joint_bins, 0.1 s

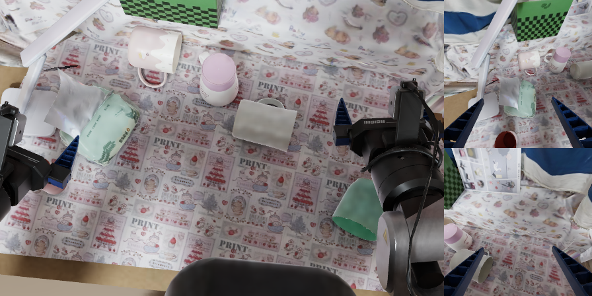R joints -5 -15 -3 -138 165 -77 93, 440 -213 245, 81 13 -58, 15 -99 -1, 101. L joints 22 28 27 -142 -122 -64 -74, 342 307 244, 79 -23 -56, -28 -96 0, 101. Camera 126 2 1134, 24 2 -97, 10 -99 0

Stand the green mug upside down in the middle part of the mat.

119 132 133 134 136 114 135 255 128 128 128 128 128 128 128 255
